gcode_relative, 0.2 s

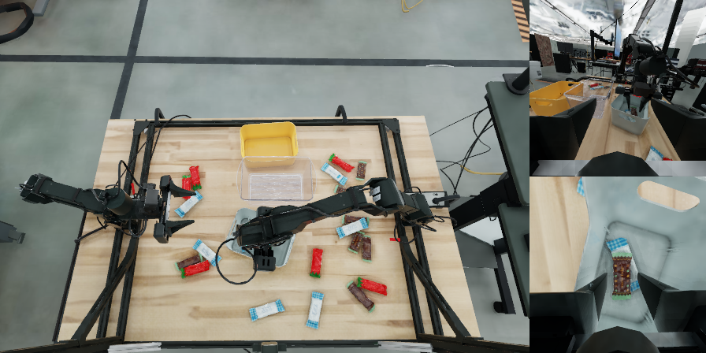R -85 29 42, 2 27 -96, 100 -6 0, 44. L -13 220 183, 4 -100 -4, -99 -4 10, 80. Camera -295 7 1033, 40 1 -91, -1 -100 -1

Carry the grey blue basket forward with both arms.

T1 G91 G1 X0.5 Y-0.5 Z12.2 A0.3 B0.1 C0.1 S33.5
T2 G91 G1 X-1.6 Y-3.1 Z-1.7 A1.7 B1.4 C0.9 S39.8
